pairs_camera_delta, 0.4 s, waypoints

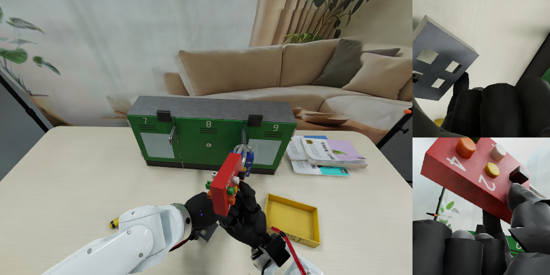R 58 95 383, -1 -98 -20, 89 8 -44, 22, tips -4 -137 189, -3 -165 188, -20 -127 109, -5 -129 101, 11 -124 92. L -19 253 543, 1 72 69, 56 -58 59, 55, tips -38 100 193, -36 166 190, -34 122 110, -15 126 104, -3 128 97. Camera 613, -1 -71 -70

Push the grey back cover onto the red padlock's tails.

R: position x=+0 y=+0 z=+0 rotation rx=+0.0 ry=+0.0 rz=+0.0 grip=-22 thumb thumb_x=+0 thumb_y=+0 thumb_z=+0 index index_x=+0 index_y=-1 index_z=+0 | L: position x=-1 y=-5 z=-5 rotation rx=-2.4 ry=+1.8 rz=-2.4 grip=-44 index index_x=+0 index_y=+0 index_z=+0
